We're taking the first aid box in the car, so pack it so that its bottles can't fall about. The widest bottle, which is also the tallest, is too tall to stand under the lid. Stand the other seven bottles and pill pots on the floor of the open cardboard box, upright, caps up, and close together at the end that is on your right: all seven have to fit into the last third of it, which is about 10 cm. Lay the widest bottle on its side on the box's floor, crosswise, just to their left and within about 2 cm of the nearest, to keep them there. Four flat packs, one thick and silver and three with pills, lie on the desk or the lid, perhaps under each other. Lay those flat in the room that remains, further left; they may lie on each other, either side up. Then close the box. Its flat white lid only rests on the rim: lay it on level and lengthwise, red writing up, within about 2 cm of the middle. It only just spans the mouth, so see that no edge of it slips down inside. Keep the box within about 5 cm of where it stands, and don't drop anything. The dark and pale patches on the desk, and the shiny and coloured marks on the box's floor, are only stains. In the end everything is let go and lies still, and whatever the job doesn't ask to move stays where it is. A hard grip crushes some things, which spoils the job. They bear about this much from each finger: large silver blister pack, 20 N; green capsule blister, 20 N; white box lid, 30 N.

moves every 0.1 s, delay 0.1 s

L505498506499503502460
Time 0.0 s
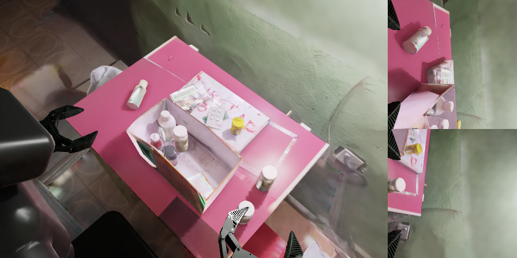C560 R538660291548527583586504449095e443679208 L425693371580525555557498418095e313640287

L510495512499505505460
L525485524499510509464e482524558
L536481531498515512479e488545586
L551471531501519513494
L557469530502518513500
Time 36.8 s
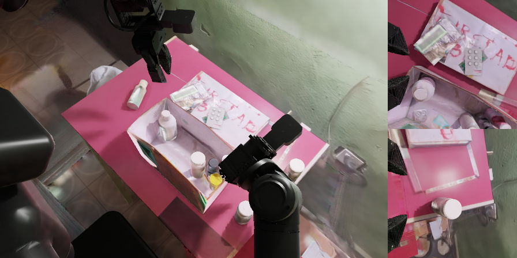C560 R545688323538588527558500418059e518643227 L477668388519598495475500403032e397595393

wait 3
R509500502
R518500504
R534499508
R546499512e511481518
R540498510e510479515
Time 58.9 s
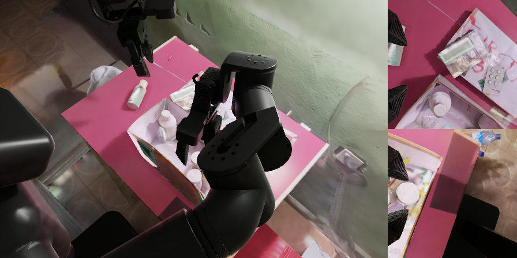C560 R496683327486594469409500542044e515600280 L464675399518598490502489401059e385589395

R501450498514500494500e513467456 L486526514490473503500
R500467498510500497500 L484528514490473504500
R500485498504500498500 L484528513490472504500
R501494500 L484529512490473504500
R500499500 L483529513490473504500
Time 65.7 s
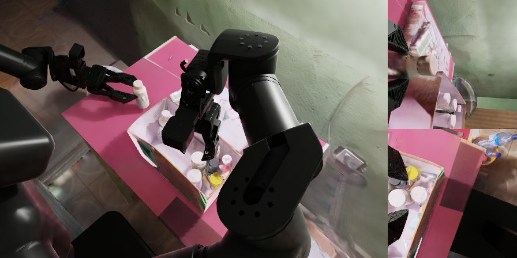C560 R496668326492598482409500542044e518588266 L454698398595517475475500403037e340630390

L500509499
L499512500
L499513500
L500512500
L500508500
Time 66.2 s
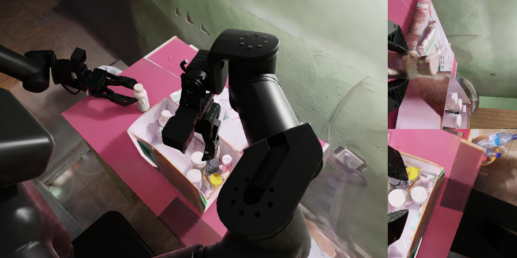C560 R496668326492598482409500542044e518588266 L454703397595517475474500403037e343632391

L500505500
L500503501
hold
hold
hold
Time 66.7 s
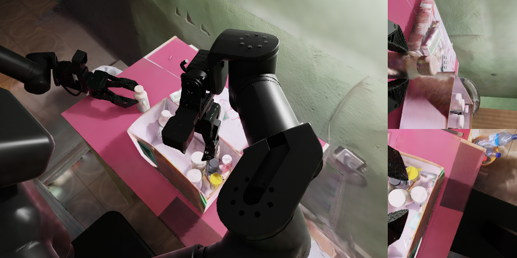C560 R496668326492598482409500542044e518588266 L454704398595517475475500403037e344634391

hold
L500500500500500500514
L500500500500500500507
L500500500500500500505
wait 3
R505500495 L493499501
R511500490 L486497503
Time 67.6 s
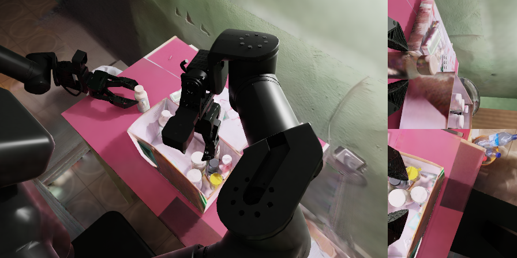C560 R497668325492598482409500542044e519588264 L453704398595517475474500403043e342632390

R524500478 L476494507501501503500
R533500469 L472491508503503506500
R541500462 L482483509506508510500
R544500459 L493478508508512513500
R546500458 L505470509511514515500
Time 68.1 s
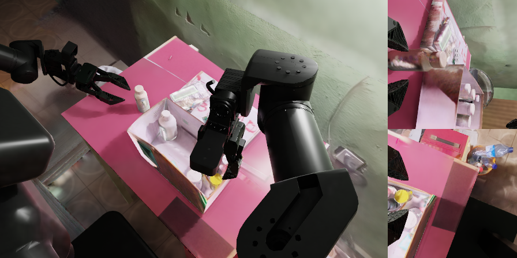C560 R513668309493598482408501540044e522590253 L442701399587534465463501407043e335625388

R546500458 L509470508513515517500
R542500461 L513466508513516516500
R538500464 L512468508512516516500
R528500474 L512472506511515515500
R519500483 L511474505511513514500
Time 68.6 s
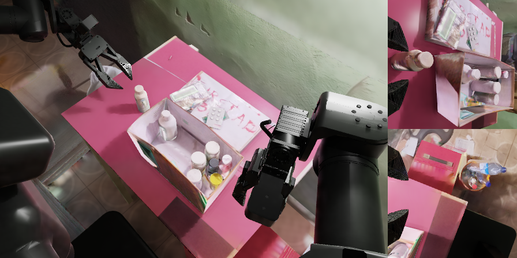C560 R532668291492598482409501541044e524593240 L445690402558567454438501422043e336618390

R508500493 L508481503508510510500
R501502497 L507486502505507506500
L503495502503502503500
L502496502e501504500
L500498501
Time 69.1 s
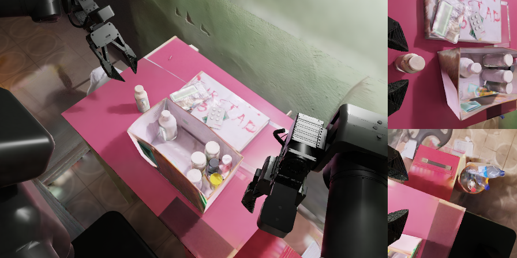C560 R534668289492598482409501542044e525595238 L448685403546577456430501429043e343615393

hold
L498501500
hold
hold
hold
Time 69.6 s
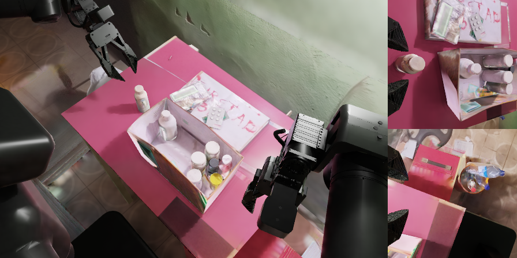C560 R534668289492598482409501542044e525595238 L447685403546577455430501428043e343616393

hold
hold
hold
L504505497
L508510494
L512517490
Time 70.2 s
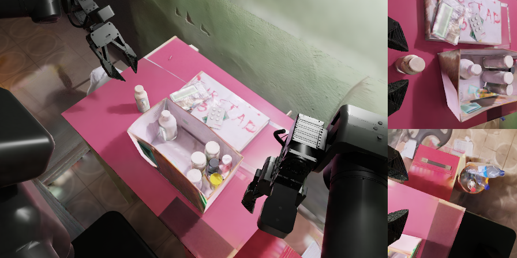C560 R534668289492598482409500542044e525595238 L448686402547577456430501428043e343616393

L513521487
L510518488
L507512490
L504506495
L502502497
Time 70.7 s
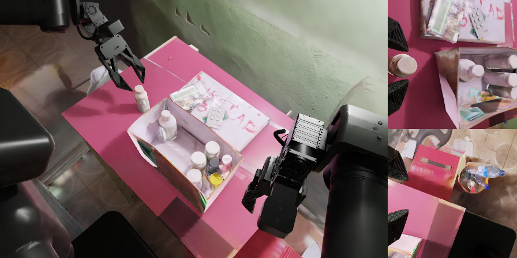C560 R534668289492598482409500542044e525595238 L453693398546577456430501428043e347618395

L502501499
hold
hold
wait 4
L500500500499500500460
L500500500500500500460
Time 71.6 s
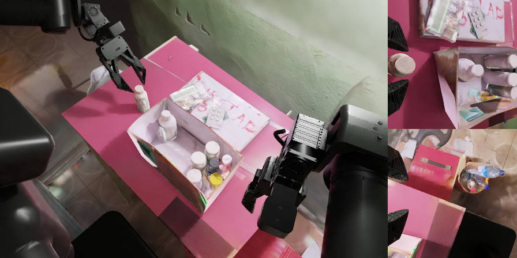C560 R534668289492598482409500542044e525595238 L453694398546576455430500428033e347618395

L499500500500501500467
L499500500500501500474
L500500500500500500474
L500500500500500500474
hold
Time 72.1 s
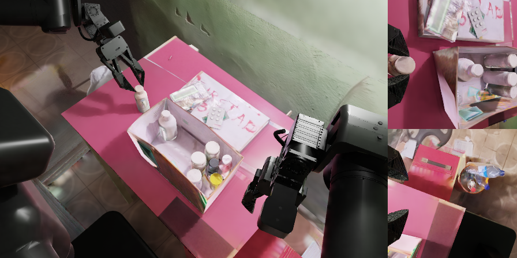C560 R534668289492598482409500542044e525595238 L453694398546576455430500429028e347618395

hold
L500491500
L500483500
L501461500
L502445501
L510439494501502498490
L515443485501504499490
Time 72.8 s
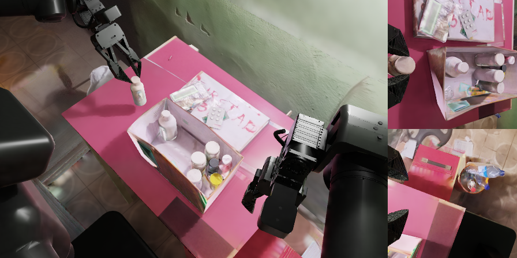C560 R534668289492598482409500542044e525595238 L453676397545577454430499429028e348614395

L524453468501509499490
L531460458501512498490
L533466451501513499490e535496510
L533468450501513499490e540498509
L534470447500514499490
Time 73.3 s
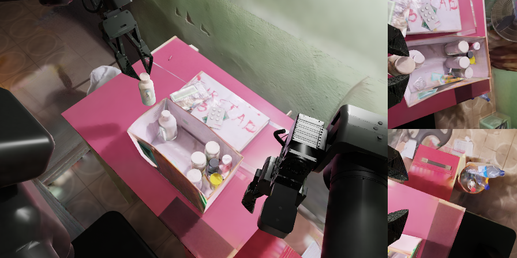C560 R534668289492598482409500542044e525595238 L467657376536577448418500443028e361609398

L533472448499514499490
L535479449500513499490
L535487449501513499490
L535500447500513499490
L536508447500513500490e557511491
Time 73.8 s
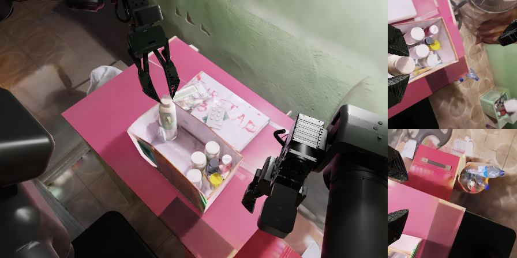C560 R534668289492598482409500542044e525595238 L484650349523577440407501464028e386607397

L535515446500513500490e559516486
L535516443499513500490
L533515448499512500490
L531515452499511500490
L522511466500508500490
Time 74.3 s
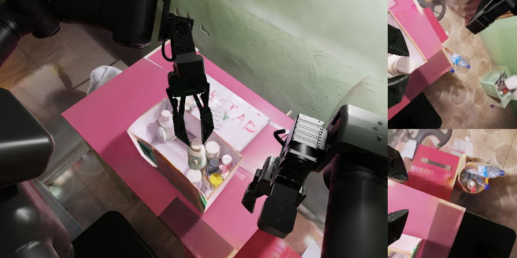C560 R534668289492598482409500542044e525595238 L500657325511577437401501484028e410611390

L514507478500506501490
L507502491e511506492
L502501497e503506498
hold
hold
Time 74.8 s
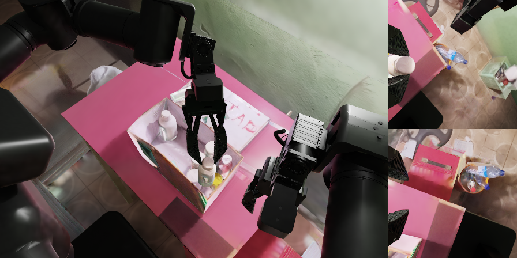C560 R534668289492598482409500542044e525595238 L505660317506577437400500491028e420614384

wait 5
L500504500
L500508501
L500520501
L501530500
L499537499
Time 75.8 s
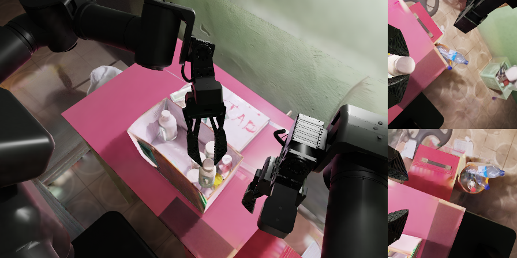C560 R534668289492598482409500542044e525595238 L505666317506577437400501491028e420617384

L499539500
L499541501
L499541501
L499536500
L500531500e498521497
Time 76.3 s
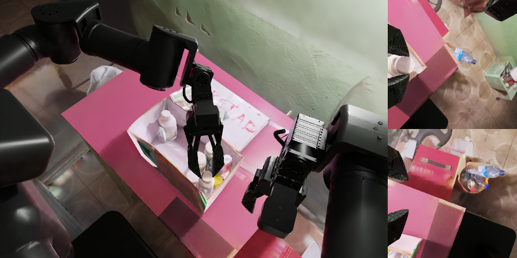C560 R534668289492598482409500542044e525595238 L505685317506577437400500491028e419626383

L500522499e499517497
L499515496
L501508498
L501506499
L501503499
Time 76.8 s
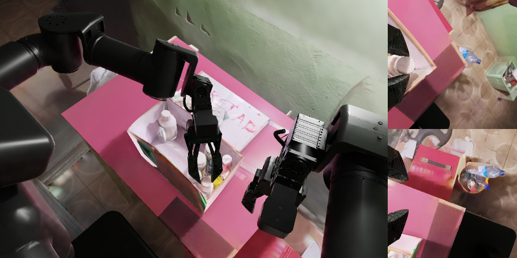C560 R534668289492598482409500542044e525595238 L504692317506577436400500491028e419631382

L500502499
hold
hold
L501501499500500499514
L501501499500500499507
hold
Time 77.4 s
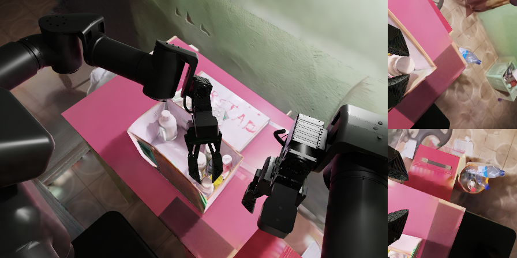C560 R534668289492598482409500542044e525595238 L505692317506577436400501491034e419631382

hold
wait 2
L498495506
L497491511
L491485526502500501500
L485481538503500500500
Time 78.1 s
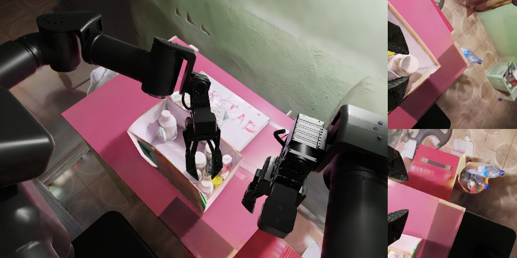C560 R534668289492598482409500542044e525595238 L502690322505578437400500491034e415630385

L479484550504499500500
L473488555505499500500
L472490557506499500500
L471491556507500501500e467495514
L471491556507500501500e469498512
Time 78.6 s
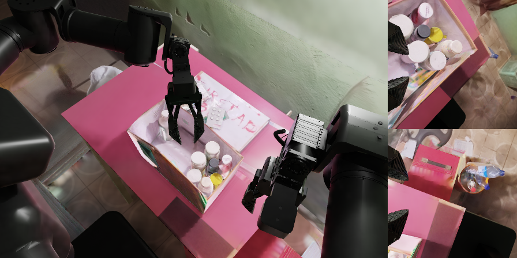C560 R534668289492598482409500542044e525595238 L489685350505584446400500491034e401624393

L472490553505500500500
L473492551505499500500
L476492549505499500500
L483493536503499500500
L489495524502499500500
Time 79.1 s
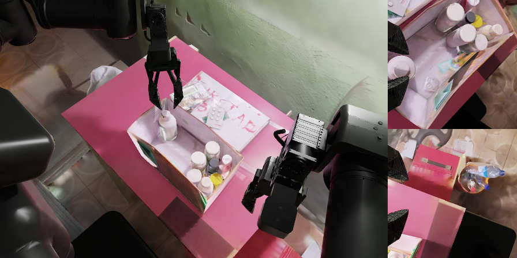C560 R534668289492598482409500542044e525595238 L477682374505588452400500490034e389622398

L495497511
L499498504
L500498501
L501498501
L501498501
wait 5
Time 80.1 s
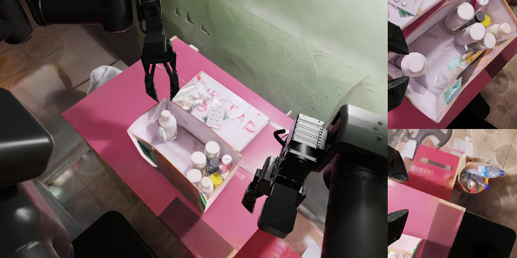C560 R534668289492598482409500542044e525595238 L475681377505588453400500490034e387622398

hold
L500506496500500500511
L500511493500500500511
L500519489500500501509
L500525486
L500522487
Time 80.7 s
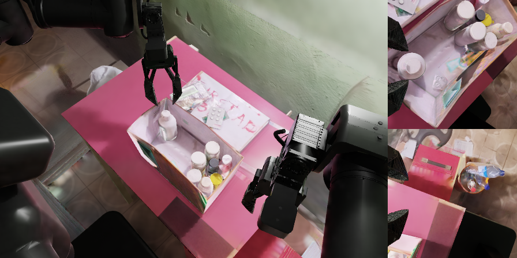C560 R534668289492598482409500542044e525595238 L476686373505589454400501490044e387623398

L499516491
L499508496
L499504498
L499502499
L499502499
